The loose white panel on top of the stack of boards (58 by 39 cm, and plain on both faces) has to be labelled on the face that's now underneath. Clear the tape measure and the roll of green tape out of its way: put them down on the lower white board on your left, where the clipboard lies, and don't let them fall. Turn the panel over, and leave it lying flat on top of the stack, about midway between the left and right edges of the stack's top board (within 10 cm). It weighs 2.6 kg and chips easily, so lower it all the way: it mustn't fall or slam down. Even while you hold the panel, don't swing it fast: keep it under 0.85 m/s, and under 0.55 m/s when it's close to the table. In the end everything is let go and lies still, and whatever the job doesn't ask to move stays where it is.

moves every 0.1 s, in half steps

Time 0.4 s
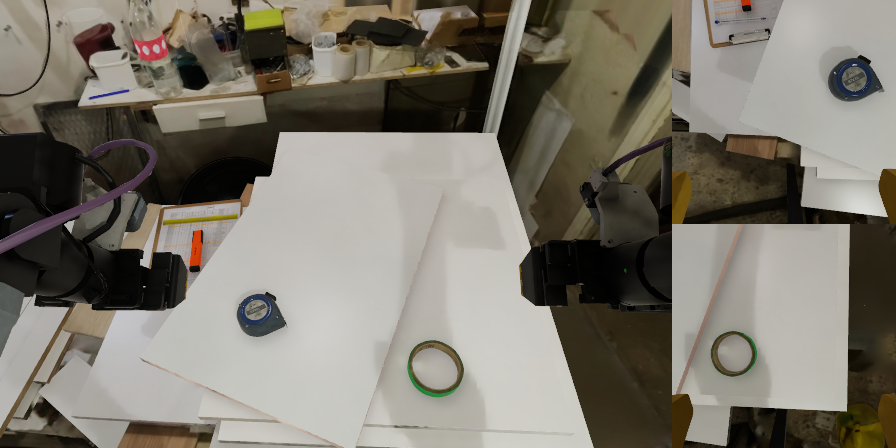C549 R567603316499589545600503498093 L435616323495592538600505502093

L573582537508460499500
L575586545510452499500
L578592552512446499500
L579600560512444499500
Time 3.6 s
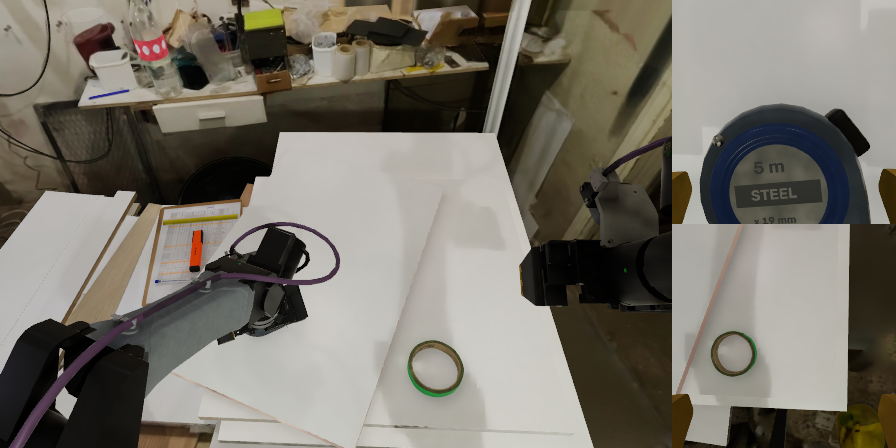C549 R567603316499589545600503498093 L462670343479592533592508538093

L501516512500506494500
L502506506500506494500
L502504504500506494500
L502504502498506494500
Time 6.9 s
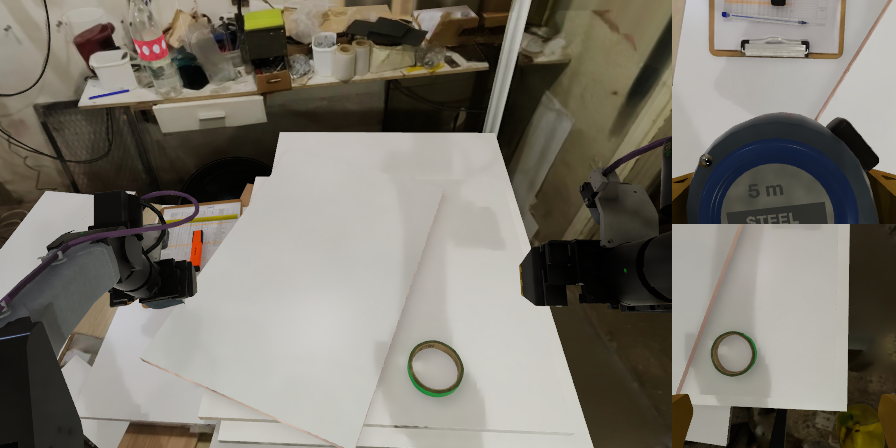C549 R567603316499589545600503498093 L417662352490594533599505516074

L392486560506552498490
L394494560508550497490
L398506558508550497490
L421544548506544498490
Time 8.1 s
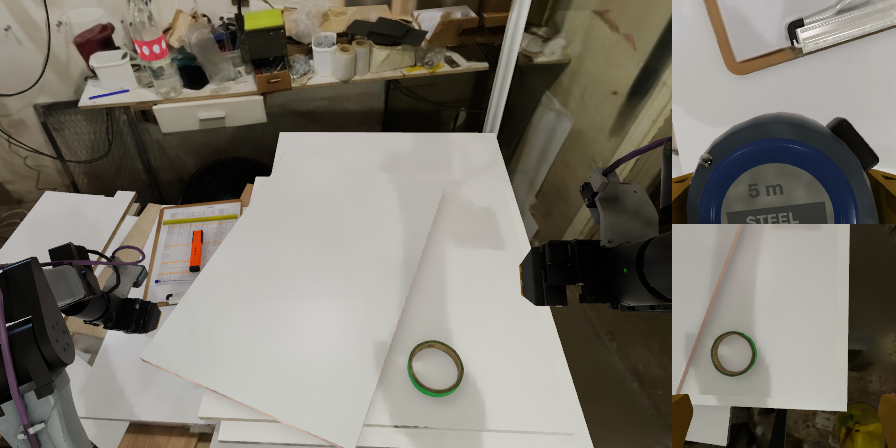C549 R567603316499589545600503498093 L391705360503595531599502486074

L504582534516504501490
L504556534516504501490
L504540530514504499490
L508530525512504499490
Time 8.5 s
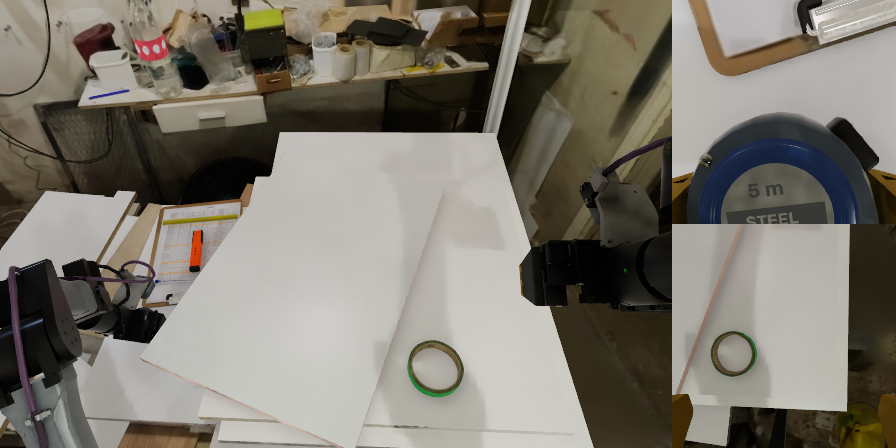C549 R567603316499589545600503498093 L390714361502594533599503486074

L510528523510504497490
L510520521510504497490
L511512519510504497490
L512504521510504497490
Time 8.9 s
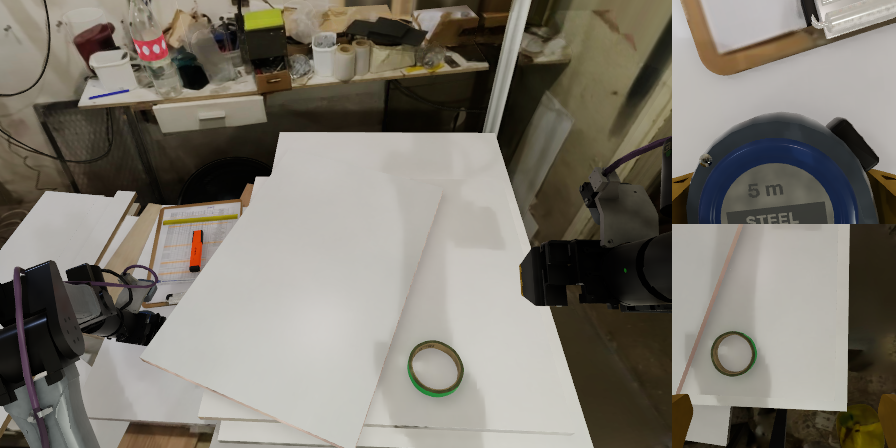C549 R567603316499589545600503498093 L390718361501594533599504486074

L512500521510504497490
L511502517508504495520
L513502515506504496520
L511504513506504496518
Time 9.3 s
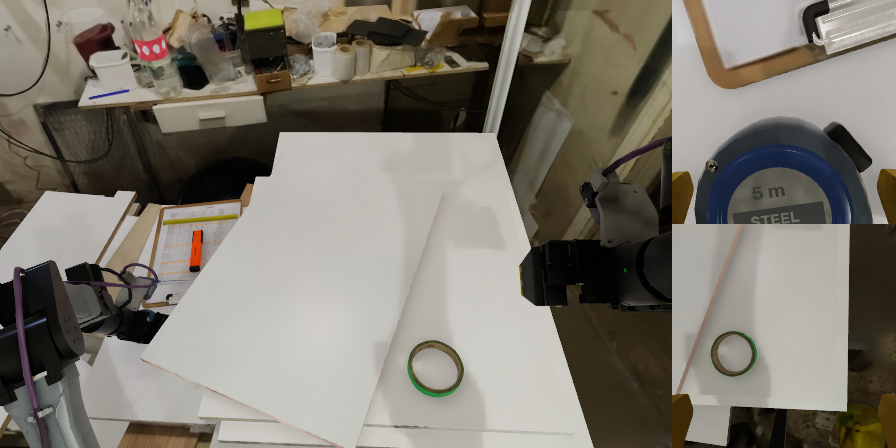C549 R567603316499589545600503498093 L390717363502593537599504485092

L509506507
L504508502
L502508498
hold
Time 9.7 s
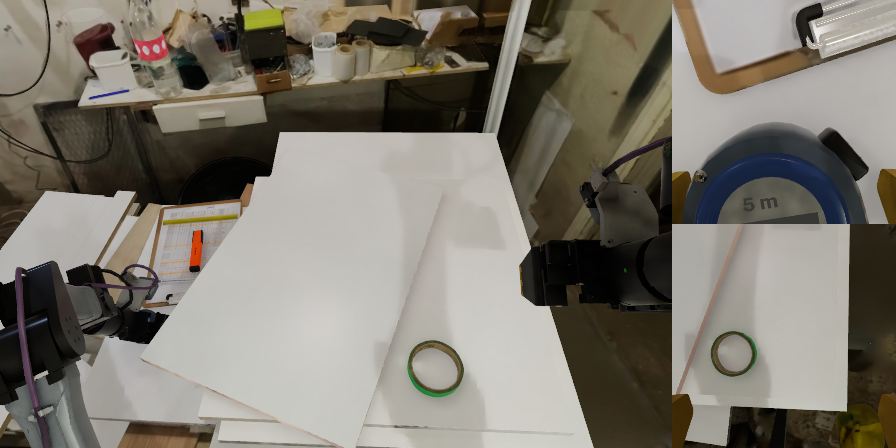C549 R567603316499589545600503498093 L391718363503593538599503485092

hold
L498496502
hold
hold
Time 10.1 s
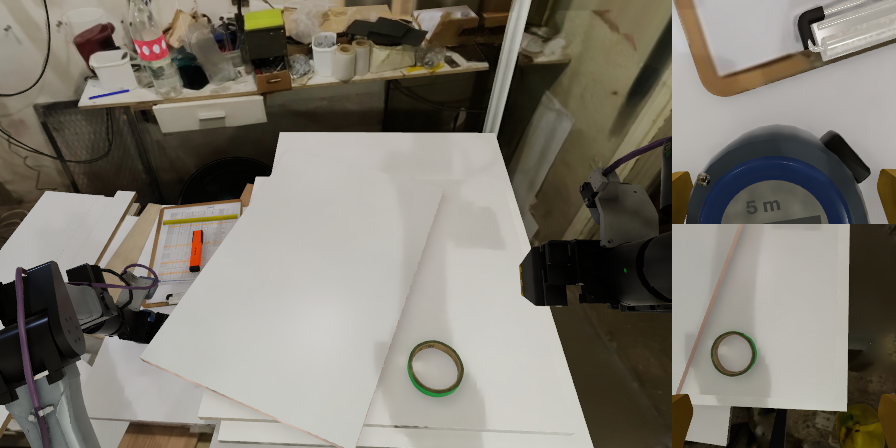C549 R567603316499589545600503498093 L390718364503592538599503485092

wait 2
L502470498
L502438498
L504388498498500500493
L502338504502500502493
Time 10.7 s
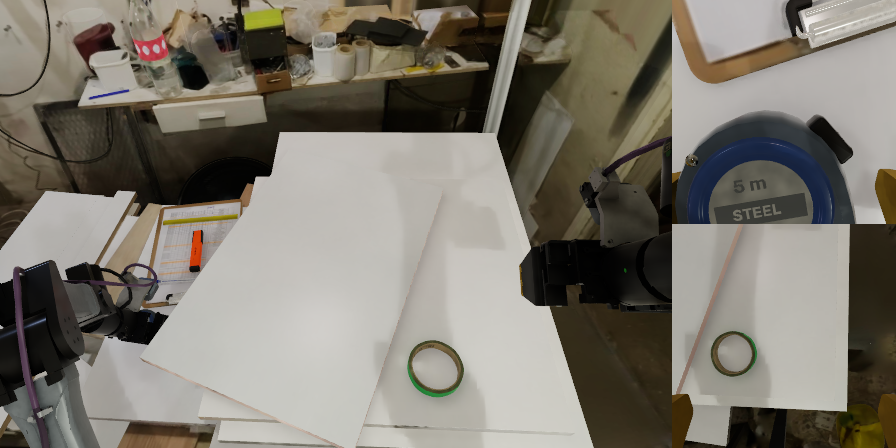C549 R567603316499589545600503498093 L392717362505594534599500484090

L503290512506500504481
L507272512506500506484
L522278500502502502478
L539292487496502500485
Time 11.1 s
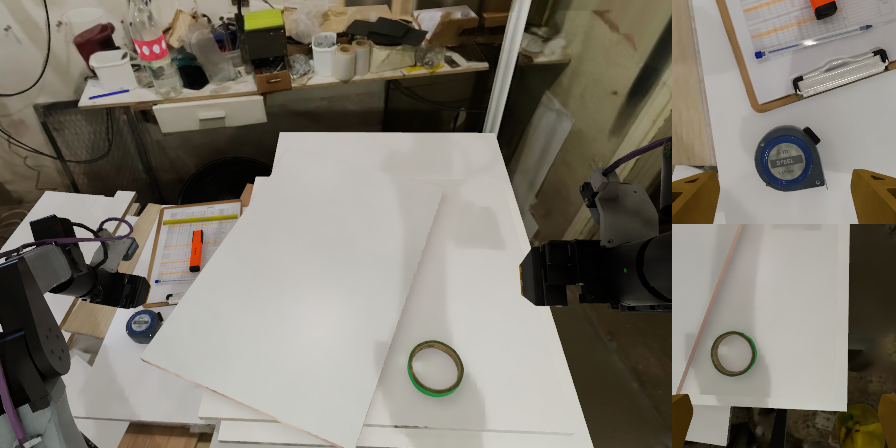C549 R567603316499589545600503498093 L391682367502591540598505483061

L578322466492510497483
L611344452492518497490
L650388437492528497493
L669420432494534498500
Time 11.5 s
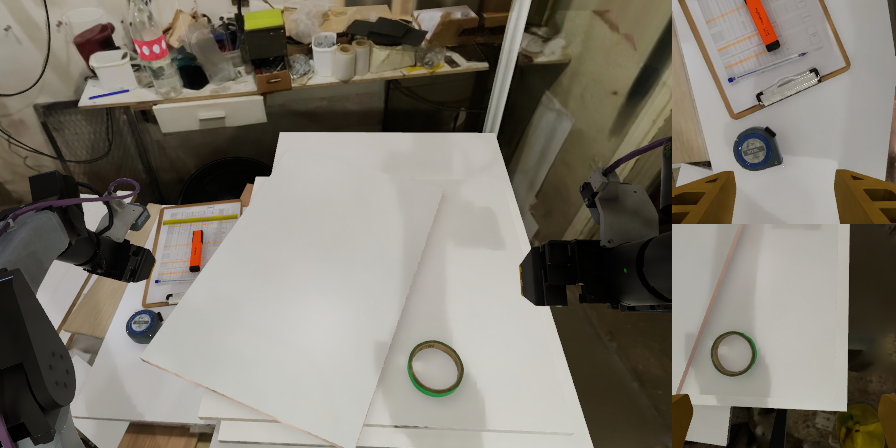C549 R567603316499589545600503498093 L407660365507592540596505472046

L681460425494538498500
L679484425492540499500
L673490429496540500500
L670486436500540500500
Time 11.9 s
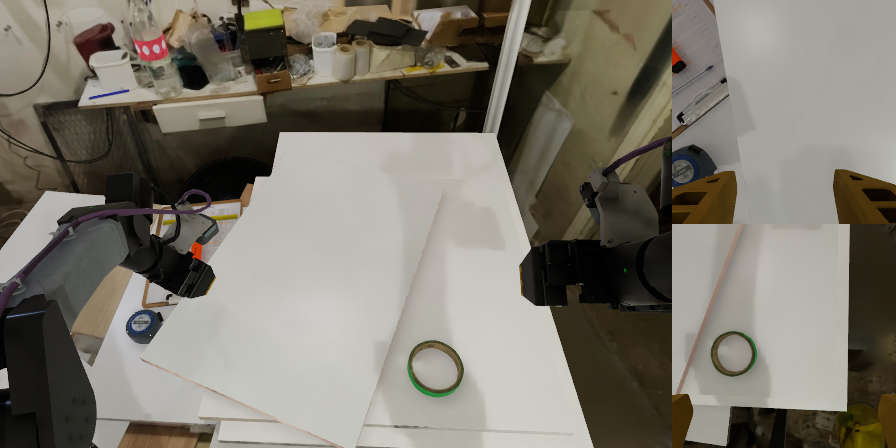C549 R567603316499589545600503498093 L438659355517593532586501449046

L666480438502538502500
L664476444506536502500
L660480444506534502500
L656482445506532502500
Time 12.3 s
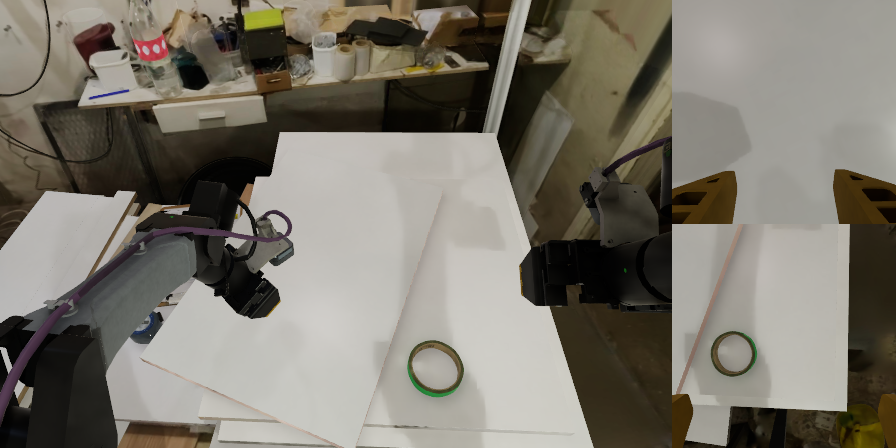C549 R567603316499589545600503498093 L468658346526593525568501427046

L653484449506530502500
L651482453506528502500
L651482459508528501500
L656482469508526499500
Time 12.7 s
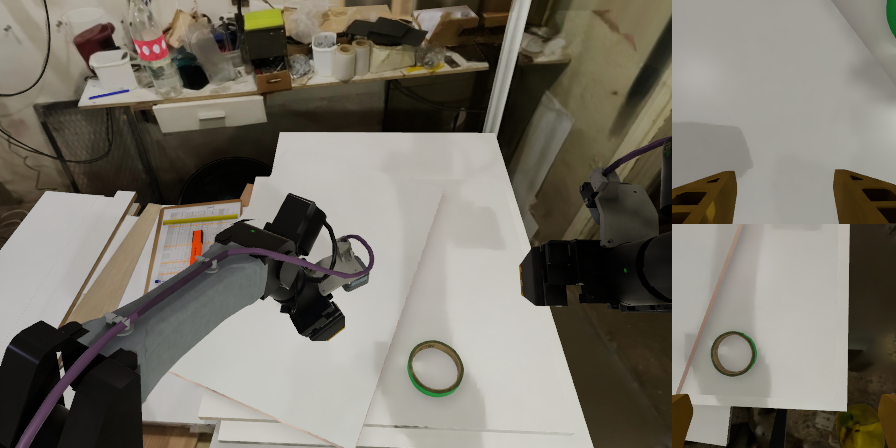C549 R567603316499589545600503498093 L496656336532593519548501413046

L652490473506526502500
L648498471502526502500
L621498475502520504500
L595498477500514504500
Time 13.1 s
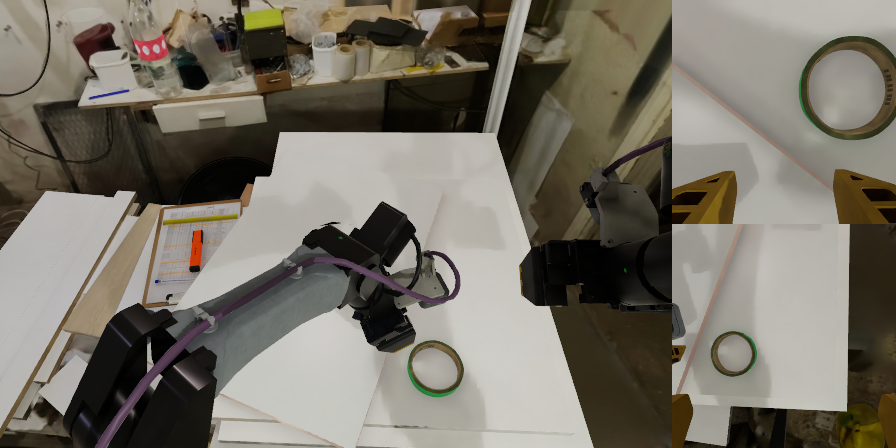C549 R567603316499589545600503498093 L520656332537592515531503405046

L545500487500504506500
L510500495498496506500
L490502501498492506500
L488500503498490506500
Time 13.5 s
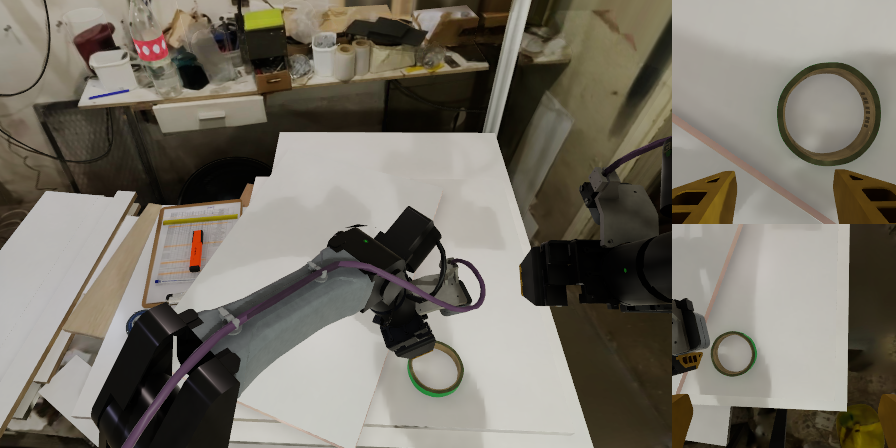C549 R567603316499589545600503498093 L528656329538592512526502403046

L488500505500490506500
L488500505500490506500
L490500505500492504500
L494498502500494502500
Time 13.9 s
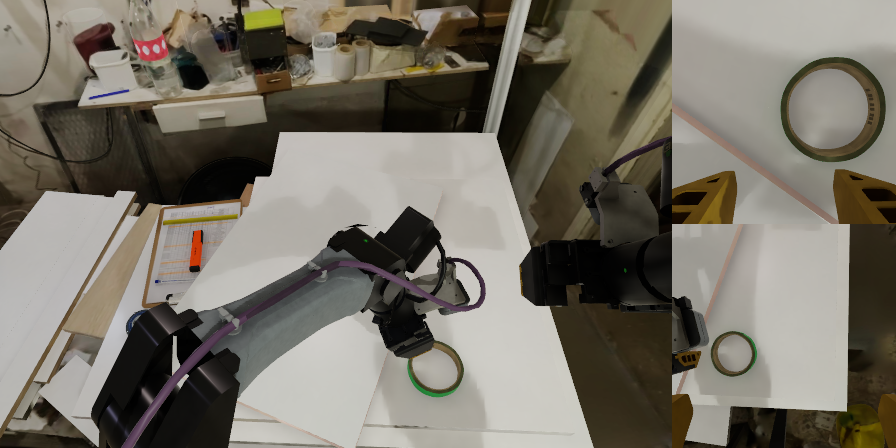C549 R567603316499589545600503498093 L527656330535593513529503404046

L496498502
hold
hold
hold
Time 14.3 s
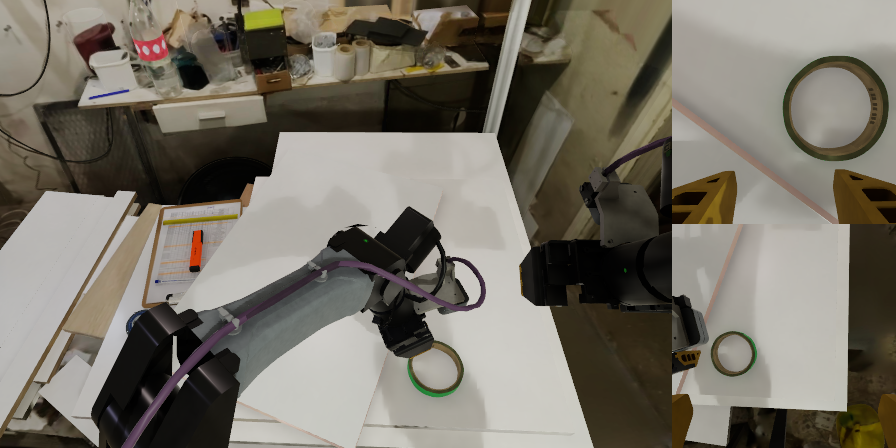C549 R567603316499589545600503498093 L526656330535593514530503405046

hold
L510518501
L520540503
L530566506
L539590511
L539594507
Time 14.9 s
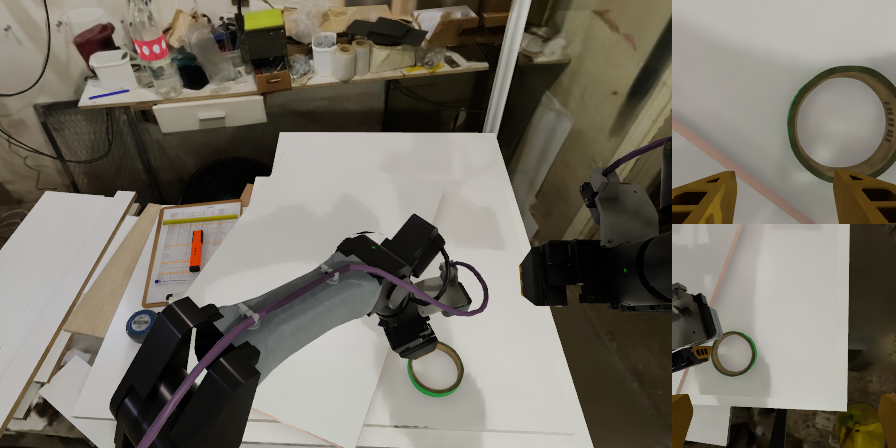C549 R567603316499589545600503498093 L529663331535593514530503405046

L532586504
L529568506
L527558506
L520546503
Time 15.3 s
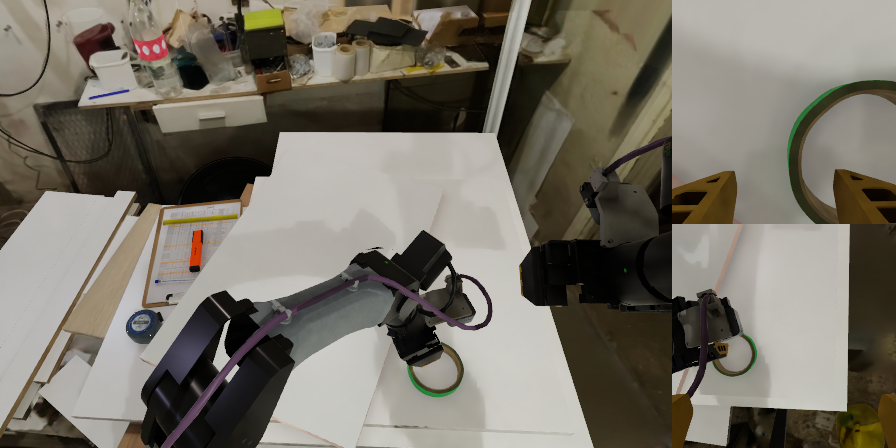C549 R567603316499589545600503498093 L533671332534593514531503405046

L512536499
L508526497
L504524498
L504524496
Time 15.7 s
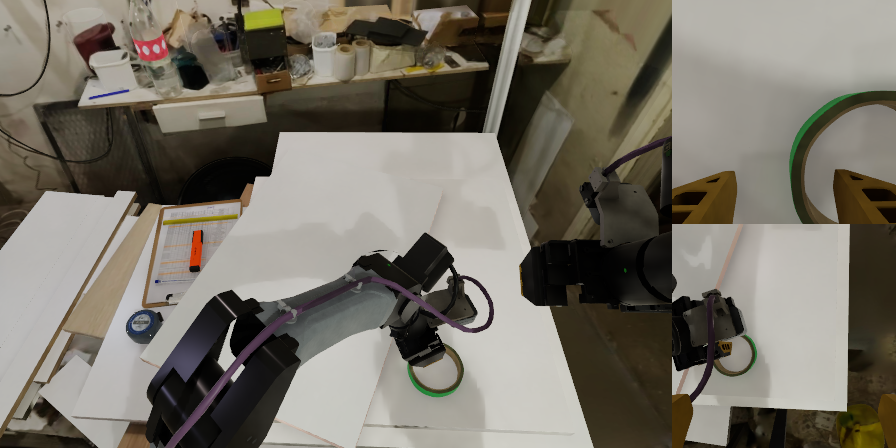C549 R567603316499589545600503498093 L534672333535592514531503405046

L502524494
L502522494
L502518494
L502510498
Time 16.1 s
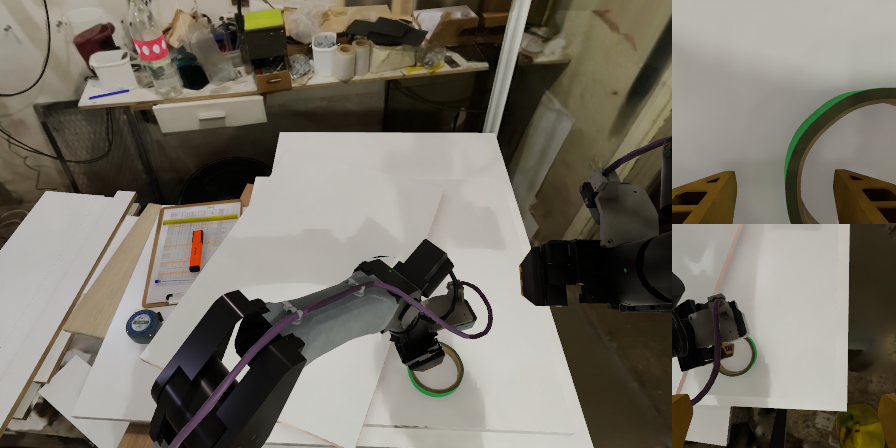C549 R567603316499589545600503498093 L534675332535593514530503405046

hold
hold
hold
hold
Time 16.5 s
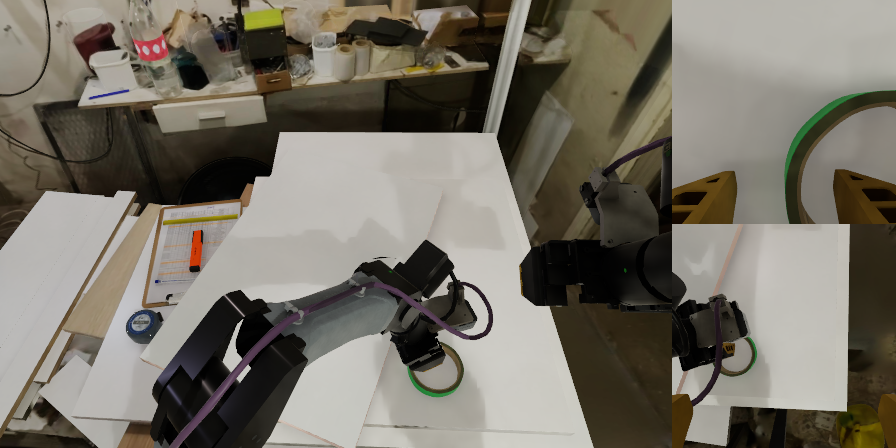C549 R567603316499589545600503498093 L534675332535593514530503405046

L498498500500500502460
L498498498500500502460
L498498498500502502476
L498498498500502500491
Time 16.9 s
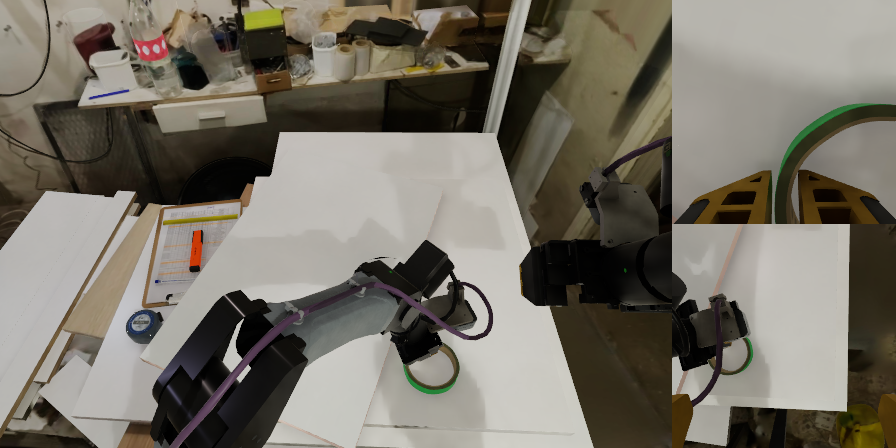C549 R567603316499589545600503498093 L534675333535593515530504405009

L500498498500502500492
L500498498500502500492
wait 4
L490470497
L481440493
L455410493500496500492
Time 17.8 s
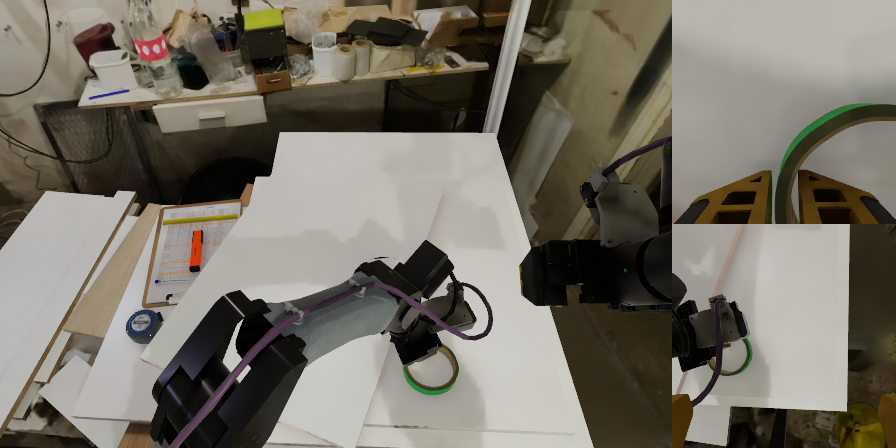C549 R567603316499589545600503498093 L533675331533594513530502405009

L433378495502492498492
L402380503506482494492
L368404510506474494492
L346446509502466498492
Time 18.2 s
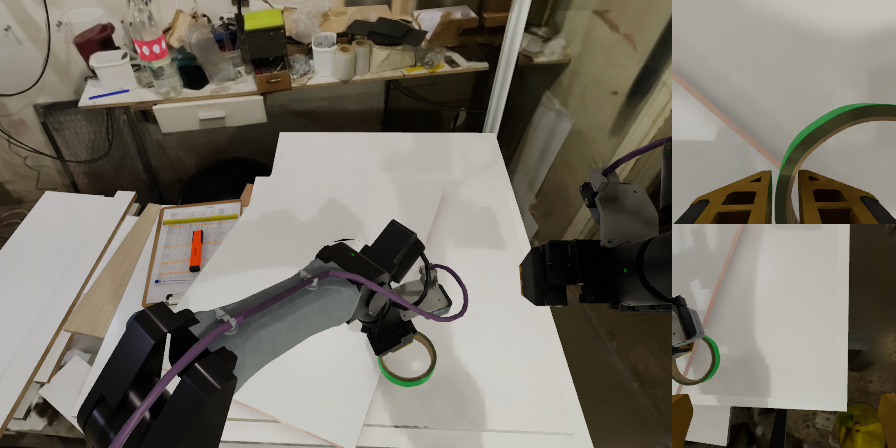C549 R567603316499589545600503498093 L518662331532593516539503408009

L346472509500464498492
L354478509504464498492
L361472514508464495492
L363464522512462493492
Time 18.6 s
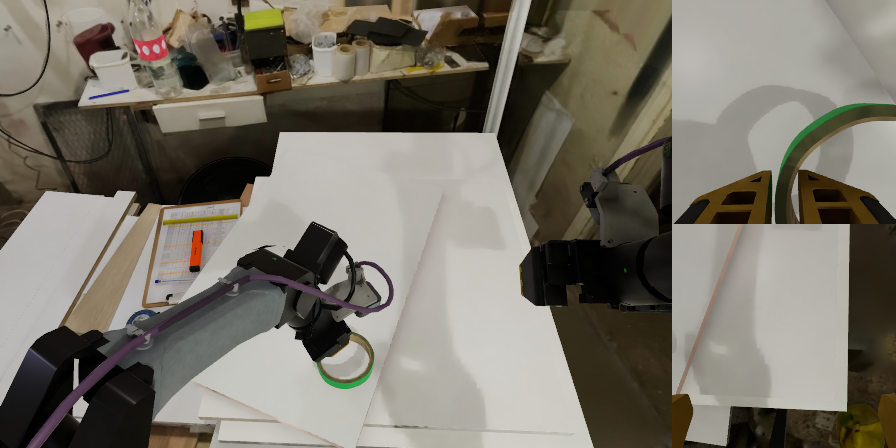C549 R567603316499589545600503498093 L493663330526595518556500417009

L366464528514462493492
L364468526514464493492
L363472522514466495492
L365472520514468495492
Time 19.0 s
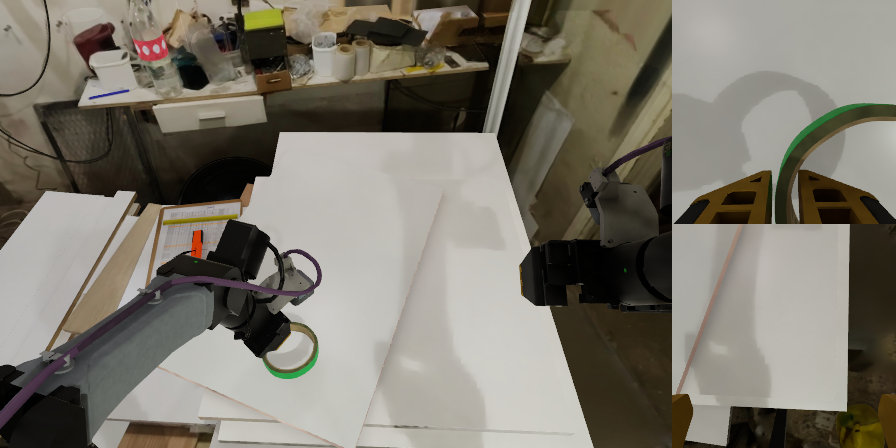C549 R567603316499589545600503498093 L469663332521595524573501432009

L367472518514470495492
L369474516514472495492
L368476512514472495492
L368476510512472495492
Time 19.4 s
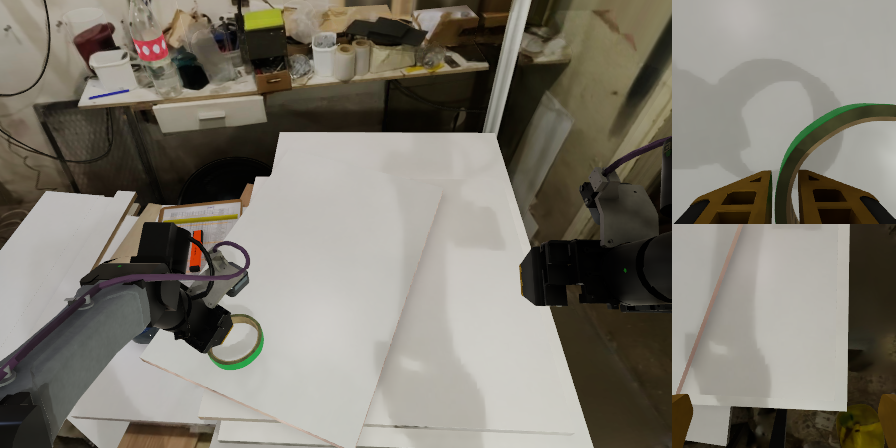C549 R567603316499589545600503498093 L445662334514595529586502449009

L368476512512474495492
L370476511512474497492
L371478513512474497492
L369478518510474497492
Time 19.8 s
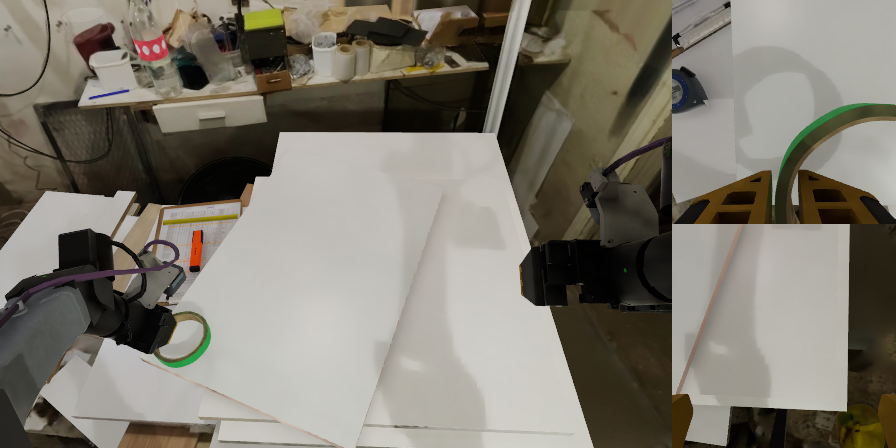C549 R567603316499589545600503498093 L422662334508594533594503467009

L365478524510474497492
L363480524510474497492
L363480520508472497492
L365492518508472497492
